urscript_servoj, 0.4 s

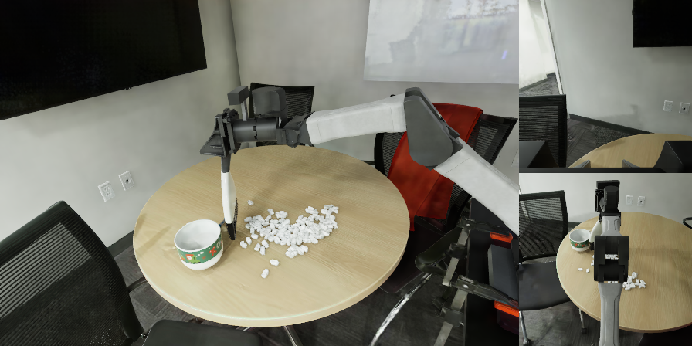R joints 7 143 129 12 -16 2, 706 139 278, 92 40 -4, 40 -92 -5, 33. Camera 214 567 548, 53 -69 -49, -82 -56 -10
servoj([0.1248, 2.4980, 2.2492, 0.2125, -0.2862, 0.0430])
rq_move(142)

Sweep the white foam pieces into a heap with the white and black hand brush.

servoj([0.1382, 2.5354, 2.2283, 0.2399, -0.2720, 0.0382])
rq_move(178)
